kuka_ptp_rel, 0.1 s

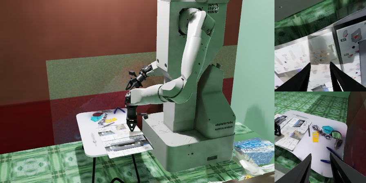R joints 51 0 -18 124 3 -10 35, 272 -275 180, 81 31 -50, 35 -94 0, 40. L joints 39 35 -90 -97 -65 -36 62, 354 47 35, -1 -1 -100, 34 94 -1, 41. Camera 894 1714 926, -31 -89 -34, -94 33 0

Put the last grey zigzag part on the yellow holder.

R: GRIP(40.4)
L: PTP_REL {A1 -0.19, A2 -0.30, A3 -0.23, A4 0.73, A5 -1.17, A6 0.17, A7 -0.85}
L: GRIP(42.3)
